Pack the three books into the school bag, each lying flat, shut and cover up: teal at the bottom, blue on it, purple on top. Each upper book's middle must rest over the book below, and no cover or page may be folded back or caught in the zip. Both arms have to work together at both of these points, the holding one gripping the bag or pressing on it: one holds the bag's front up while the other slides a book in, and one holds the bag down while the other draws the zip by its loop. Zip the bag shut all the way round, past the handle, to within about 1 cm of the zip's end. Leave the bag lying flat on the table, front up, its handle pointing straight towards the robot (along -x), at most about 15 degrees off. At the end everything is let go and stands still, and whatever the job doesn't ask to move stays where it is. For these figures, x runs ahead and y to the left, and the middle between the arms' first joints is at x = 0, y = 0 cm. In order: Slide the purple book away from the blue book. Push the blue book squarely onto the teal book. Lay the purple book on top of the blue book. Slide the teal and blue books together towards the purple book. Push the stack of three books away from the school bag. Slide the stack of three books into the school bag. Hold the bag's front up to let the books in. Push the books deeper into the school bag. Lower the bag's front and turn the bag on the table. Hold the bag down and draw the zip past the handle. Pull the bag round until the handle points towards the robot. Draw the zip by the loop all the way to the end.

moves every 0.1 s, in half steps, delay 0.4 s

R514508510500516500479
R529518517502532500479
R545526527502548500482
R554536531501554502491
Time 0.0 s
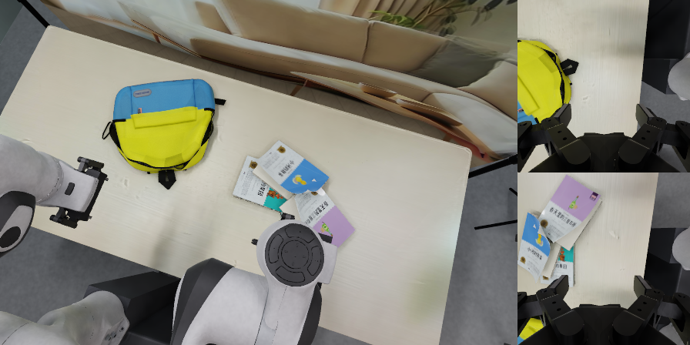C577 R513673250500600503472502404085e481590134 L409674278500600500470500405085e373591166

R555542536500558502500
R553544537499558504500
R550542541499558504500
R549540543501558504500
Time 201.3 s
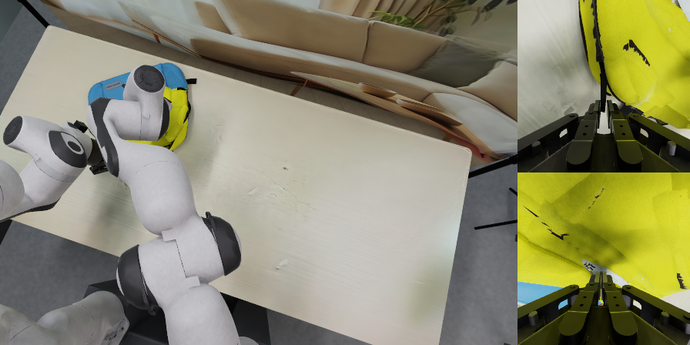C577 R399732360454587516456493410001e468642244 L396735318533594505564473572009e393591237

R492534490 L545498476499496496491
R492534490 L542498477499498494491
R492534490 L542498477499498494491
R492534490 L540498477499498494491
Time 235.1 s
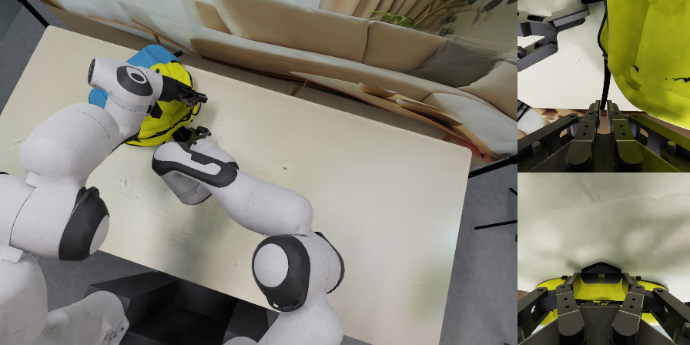C577 R439743342447565555428500431054e523645241 L458728370570570514449536578009e414619262

L492512508
L492512506
L492510506
L493510504
L493508504
L491508502
L493508502
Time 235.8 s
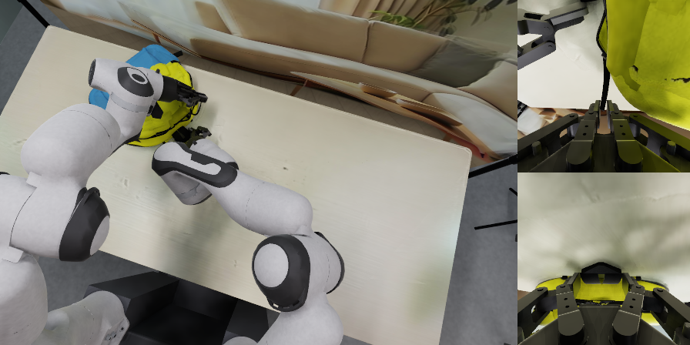C577 R439743342447565555428500431054e523645241 L458728370570570516447535577009e414619262

L493508502
L493508502
L493508502
L493508502
L493508502
L493508502
L493506502
L493506502
R501498496 L493506502500498500491
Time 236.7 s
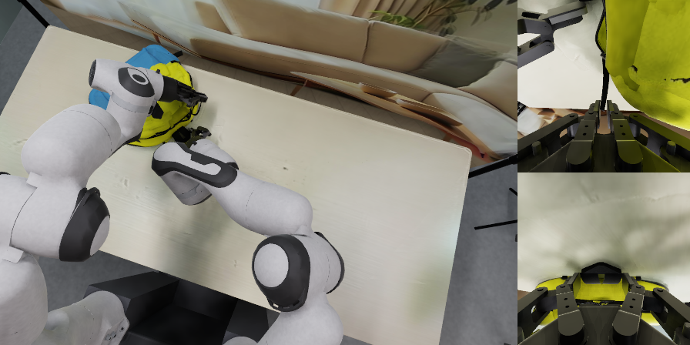C577 R439743342447565555428500431054e523645241 L458729370569570516447535577009e414619262

R502494492500502500490 L495506505
R503494486 L496504507499494498491
R505492481498504500490 L498504508499492496491
R508492475499506498490 L502502511499490496491
R509492471497506497490 L504502511497488495491
R510492467497508497490 L507502512498486493491
R511494462497508497490 L506502516498484493491
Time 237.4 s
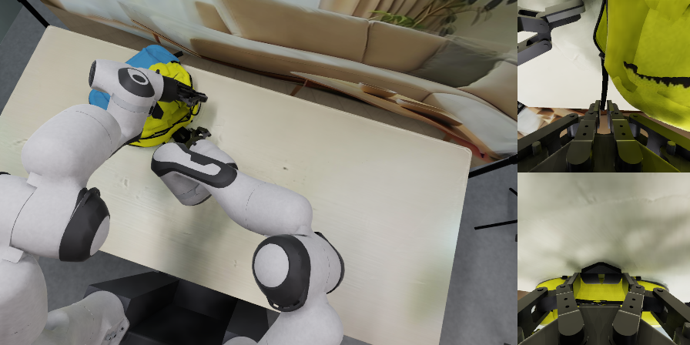C577 R439743342448565555427500431054e523645241 L457729371570570517446535577009e414619262

R513494454495508497490 L508504518498484493491
R514496448492508498490 L509506523498484493491
R514498442492510498490 L509506525499486496491
R511500435490510500490 L510508529499486498491
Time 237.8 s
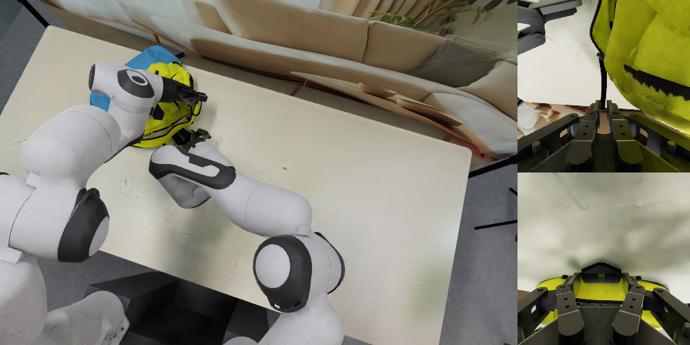C577 R439743340450565557426501433054e523645241 L458728371570568520444537574009e414619262

R508502430488510499490e508464485 L511512531498488500491
R509498436490510500460e501460486 L516514528498492500491
R514500450490510500460 L521516525498494500491
R518502459492510498469 L527518525496494499491
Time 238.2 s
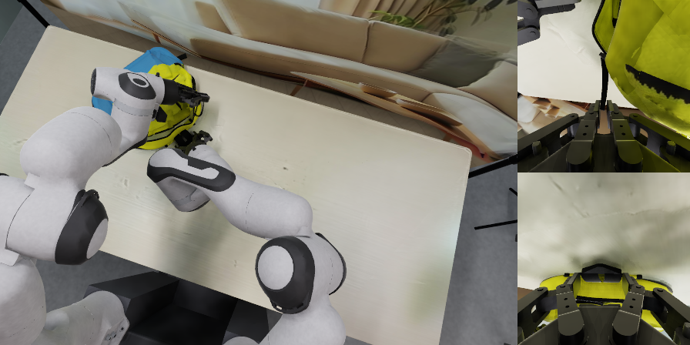C577 R441742338453566559423503436052e524644241 L459728371571566523442539571009e414618261

R522502466495510497476 L532520522
R526496477497510497485 L535522519
R525492483497510497494e485456492 L535524517496496499491
R524492485497510497500e483454492 L536526513496496501491
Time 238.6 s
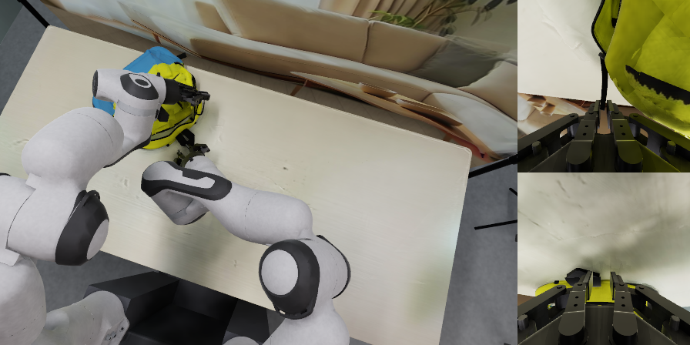C577 R441743329456569557421500439020e525642239 L460728372570566526439538570009e415618261

R523492491499508498500 L535526510496496501491
R524492495499508496500 L535528508494494501491
R523492497501508496499e475454494 L535528508494494501491
R522492503501508496499 L534528506494496501491
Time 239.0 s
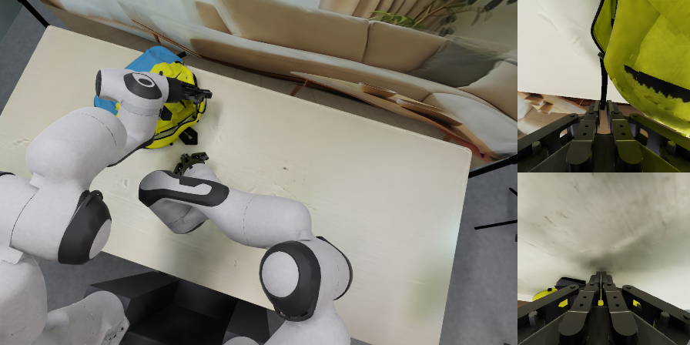C577 R442743323458571557419499441001e526641239 L462728374570566527438537569009e415619262

R524492504501508494499 L534530504494496501491
R522492503501508494499 L534530504492496500491
R521492507501506494499 L533530502492496500491
R520492511503506495499 L531530501492498498491
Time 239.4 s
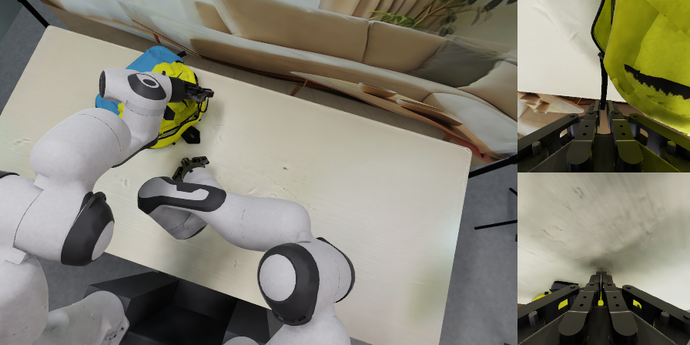C577 R442743320459572556418498443001e525638238 L463728375568567529436536568009e417620262

R517492514503506495499 L529530499492498498491
R517492516503506497499 L529530499492500498491
R517492516503506497499e484480500 L527530498492500498491
R517492516503504497499 L527530498492500498491
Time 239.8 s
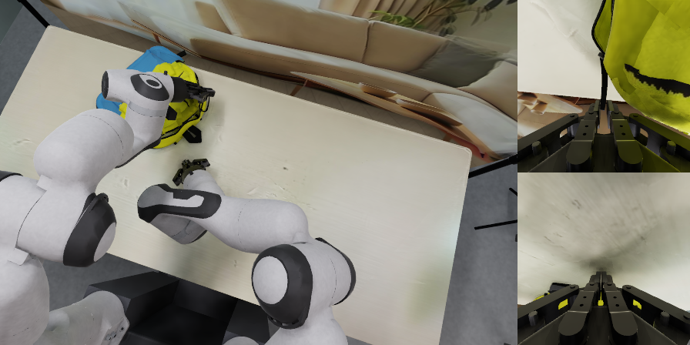C577 R443743319460572556417498444001e524635238 L464728375567567531435535567009e417620261

R516492518503504497499 L527530498492500498491
R516492518503504497499 L527530498492500498491
R516492518503504497499 L527530498492500498491
R516492518503504497499 L527530498492500498491
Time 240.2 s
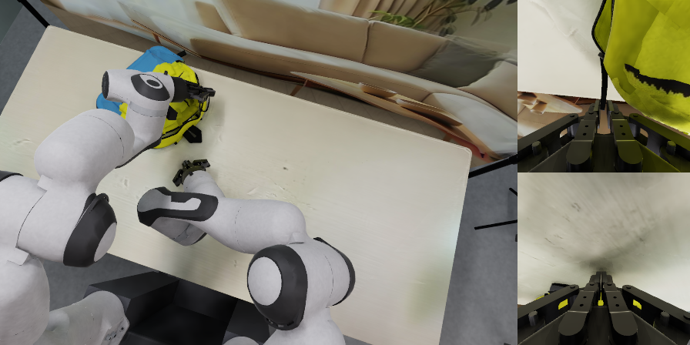C577 R443743318460572557417498444001e522634238 L464728376567567531435535567009e417620261

R516492518503504497499 L527530498492500498491
R512492517 L527530498492500498491
R507492514 L527530498492500498491
R500494510 L527530498492500498491
R494494507 L527530498492500498491
R492496506 L527530498492500498491
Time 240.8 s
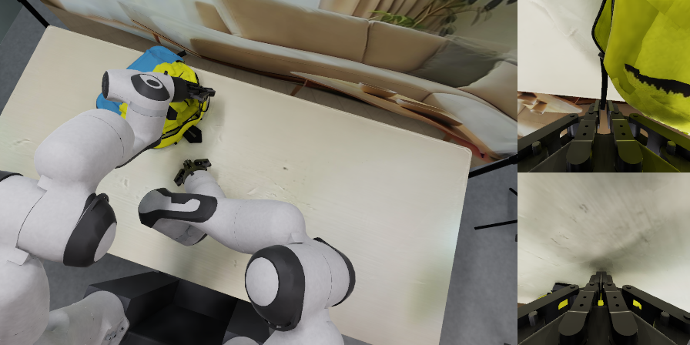C577 R445743319461572557417500444001e522633238 L464728376567567531435535567009e417620261

R492496506 L527530498492500498491
R492498506 L527530498492500498491
R492498506 L527530498492500498491
R492498506 L527530498492500498491
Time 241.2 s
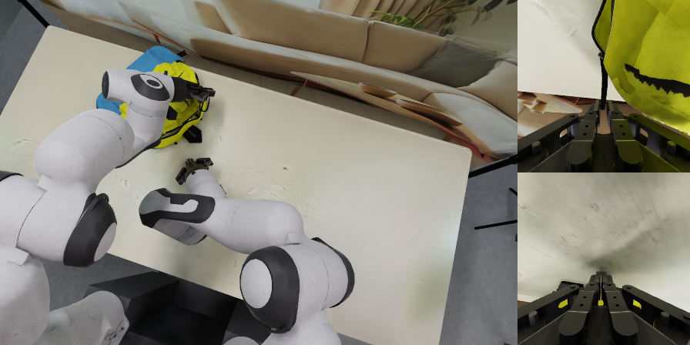C577 R446743320463572558416501445001e520631237 L464728376567567531435535567009e417620261

R492496506 L527530498492500498491
R492496506 L527530498492500498491
R492496506 L527530498492500498491
R492498506 L527530498492500498491
R494498507 L527530498492500498491
R495498505 L527530498492500498491
R497498505 L527530498492500498491
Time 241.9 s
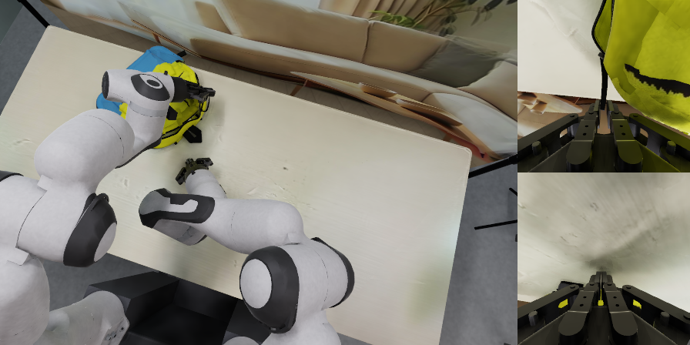C577 R446743320463572558416501445001e520631237 L464728376567567531435535567009e417620261

R497498505 L527530498492500498491
R497498505 L527530498492500498491
R497498505 L527530498492500498491
R497498505 L527530498492500498491
R497498505 L527530498492500498491
R497500503 L527530498492500498491
R496500501 L527530498492500498491
R496502501 L527530498492500498491
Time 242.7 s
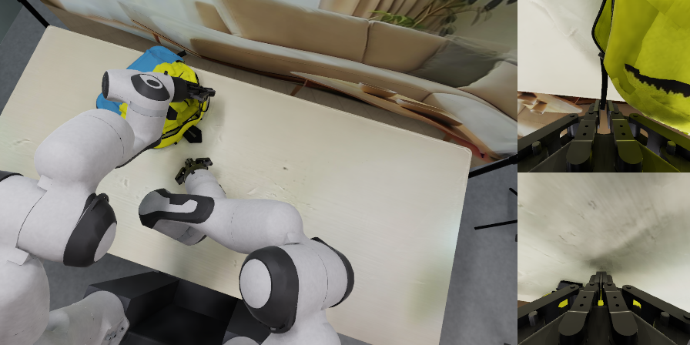C577 R446743320463572558416501445001e520631237 L464728376567567531435535567009e417620261

R496502499 L527530498492500498491
L527530498492500498491
L527530498492500498491
R500500500 L500500500500500500491
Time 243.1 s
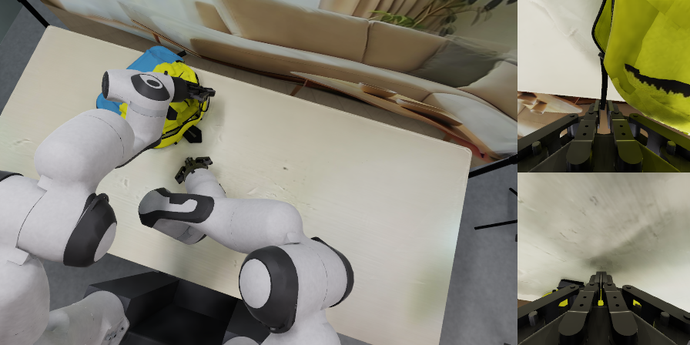C577 R446742321463572559416501446001e520631237 L464728376567567531435535567009e418620261

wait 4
R512486484 L506508499492502515491
R524472469 L510514500485502529491
R542458454500492500499 L515518497483514537491
R555448441498486500499e554428429 L521522497484526539491
R568444432496474499499e569418408 L527522498487534538491
R577446426495468497499 L530522497487540536491
R583446421495466497499 L528524496487540536491
R581446419495464497499 L526524496489540536491
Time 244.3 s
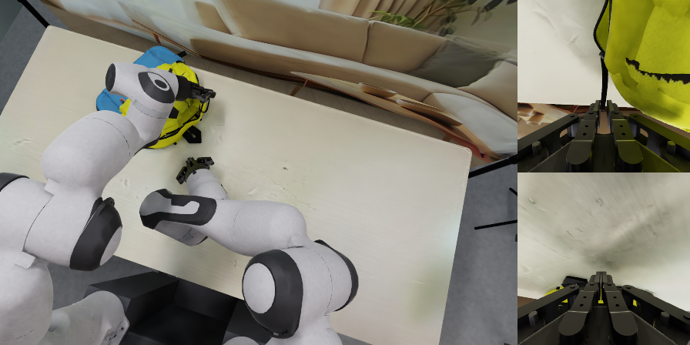C577 R448739319462571559417501445001e523628235 L464729374560576526434530569009e420621260

R577448420497462495499 L524524495491540539491
R572450423497460495499 L522524495493540539491
R551464440499470496499 L516520500495528532491
R544468447501472496499 L514518501497524530491e536554503
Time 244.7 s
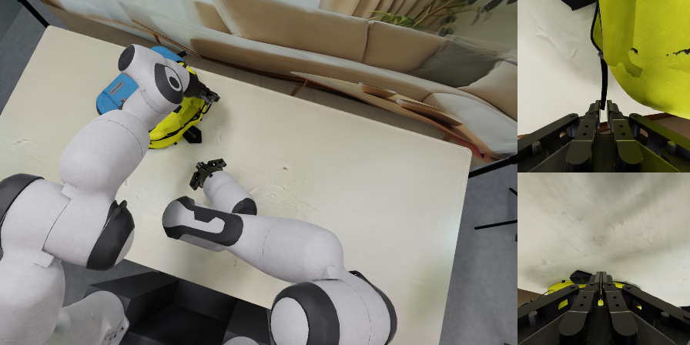C577 R458732313454572552425500434001e533619222 L467732372550586512444522580009e424625260

R534470453501474496499 L511516498495522528491e535552500
R529470456501474496499 L509514498497522528491
R525472465503480497499 L508512500498518524491
R517480473503486497499 L507514496499524531491
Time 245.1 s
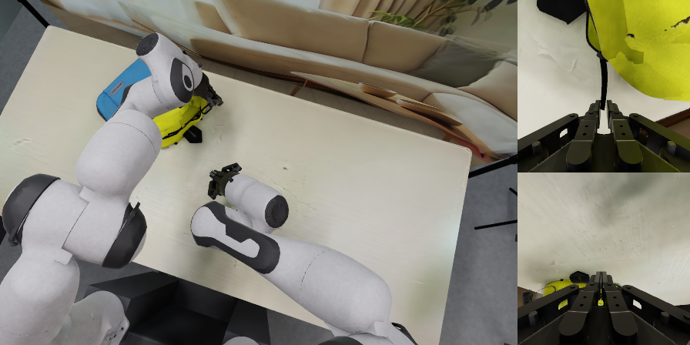C577 R469726305447574542436499423001e542612206 L470734370538592502457516589009e428630261

R507488481504490499499 L506516491500530535491
R497492485504492499499 L505518489501532539491
R495492486504494499499 L503518488503532540491
R495492488504494499499 L502514490504528536491e536546486
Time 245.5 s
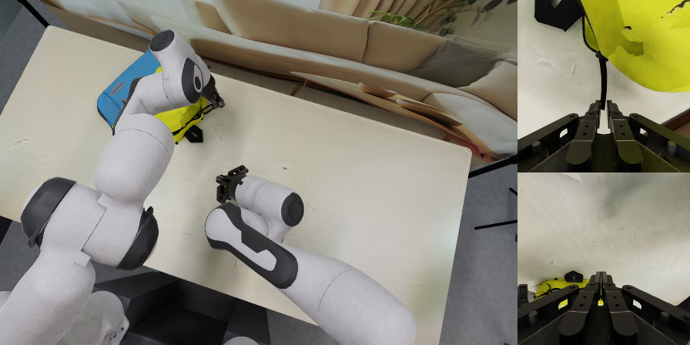C577 R474723300444575536444498417001e545610198 L471736369529596499464512593009e432634260

R496492489504494499499 L500514492504528534491e537544484
R498492491504496499499 L500514492504528534491
R498492491 L500514492504528534491
R498492491 L499510496502520527491
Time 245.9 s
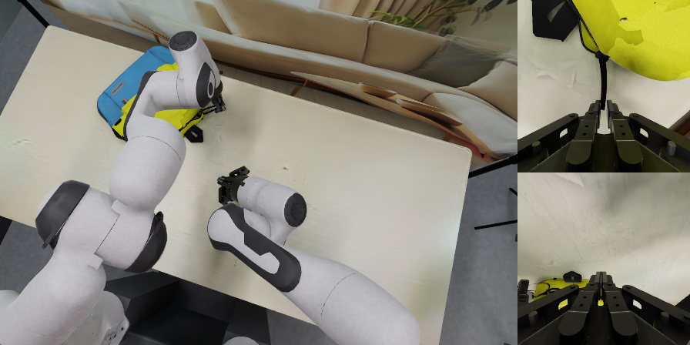C577 R475723299444575535445498416001e546610196 L472738367515599498477506597009e436637258

R498492491 L498506500500512518491
R500492492 L495502503499506514491
R500492492 L493500502498502510491
R501494494 L493500502498502510491
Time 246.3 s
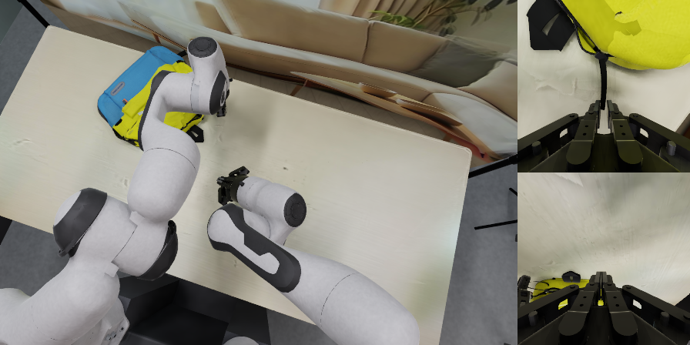C577 R475723299444575535445498416001e546610196 L473740365502600500489500599009e440641256

R503496497 L493500502498502510491
R503496497 L493500502498502510491
R502496499 L493500502498502510491
R503496497 L493500502498502510491
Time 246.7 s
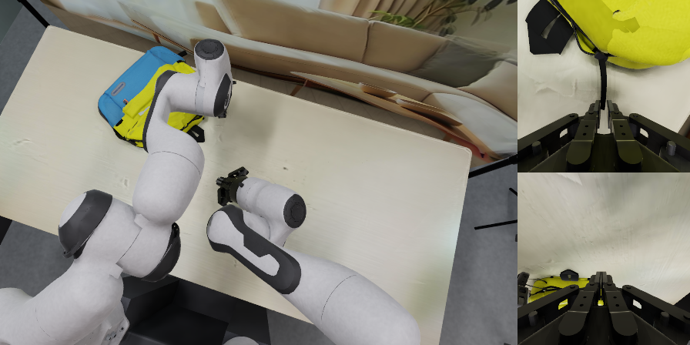C577 R474722299444575535446499416001e546610195 L473741365499600500492500600009e441642255

R501496496 L493500502498502510491
R501496496 L495498505500500508491
R500498498 L495498505
L494496507
L494496507
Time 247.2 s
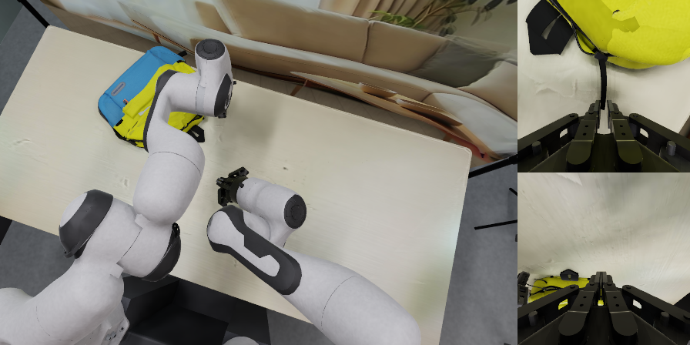C577 R474722299444575535446499416001e546610195 L473741365498600500493500600009e441643255

L494496507
L494496507
L494496507501496502540
L494496507501496502540
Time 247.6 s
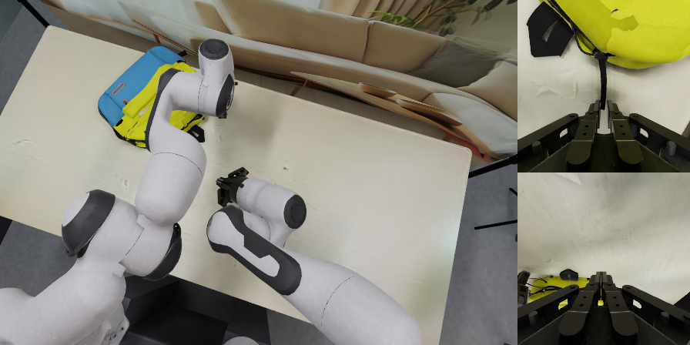C577 R474722298444575535446499416001e546610195 L473741364496600499494501600009e441644255

L494496507501496502540
L495496505500496502540
L495498503500496500540
L495498503500496500540
L495500503500496500532
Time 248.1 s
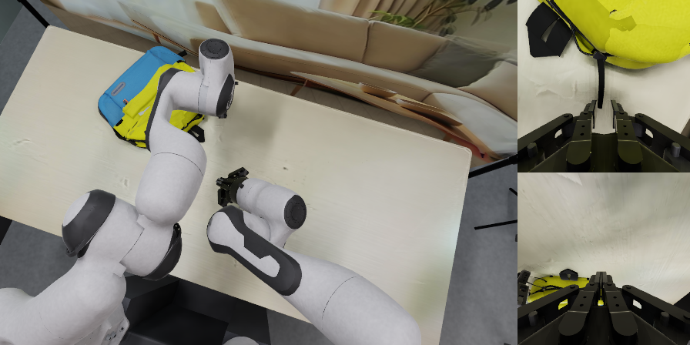C577 R474722298444575535447500415001e546610195 L473741365495600500494500600024e442644255

L495500503500496500523
L495500503500496500514
L495498503500496500505
L495498503
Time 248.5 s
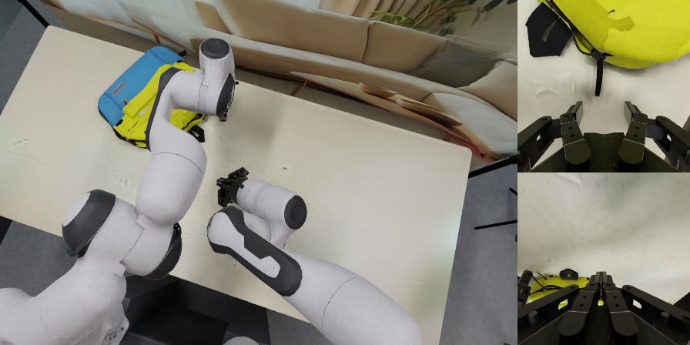C577 R474722298443574535447500415001e546610195 L473741365495600500494500600060e441644255

L496498501
L496498501
hold
hold
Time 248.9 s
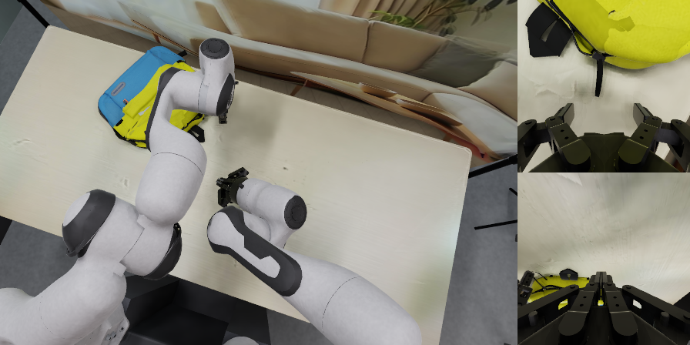C577 R474722298443574536447500415001e546610195 L473741365495600500494500600078e441644255

hold
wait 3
L508476500
L515454499
L516438494500504500500
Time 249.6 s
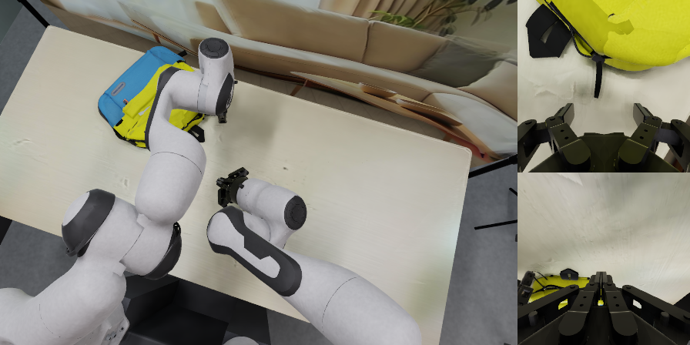C577 R474722298444574536447500415001e546610195 L472741365495600500493500600078e441644256

L514430485498508500500
L500440465499522498500
L488454448497536495500
L476470428497548495500
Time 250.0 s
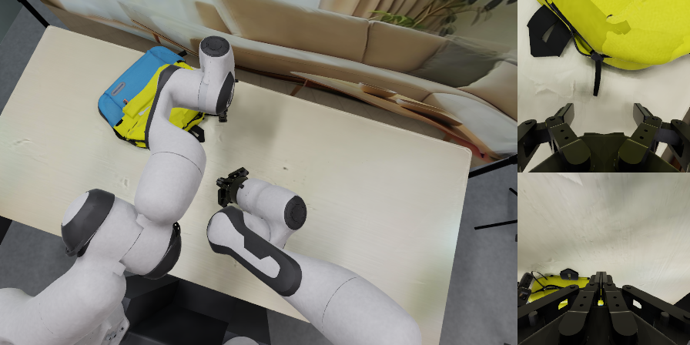C577 R474722298444574536447500415001e546610195 L473738366494600500493500600078e441643256

L464480417497554495500
L460484410498558493500
L457484403498560493500
L453490403496558493500
